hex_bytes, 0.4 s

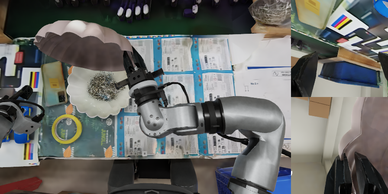R -48 425 194, -34 13 93, -91 21 -36, 10. L -402 582 126, -26 76 60, -81 17 -56, 79. Camera 697, -3 98 20, 100 3 0

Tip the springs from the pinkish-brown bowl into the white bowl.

A786F07EE90BB07DBBFFF800800800800800800000
